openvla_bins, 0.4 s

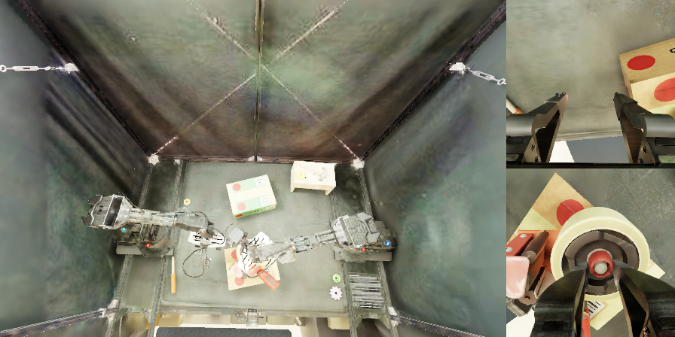R -16 344 908, -21 32 92, 60 -70 38, 23. L -182 344 964, -2 66 75, 99 12 -8, 52. Camera 1137, 1 -44 -90

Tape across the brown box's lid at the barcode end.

126 135 137 120 146 131 0 127 127 129 129 130 131 251
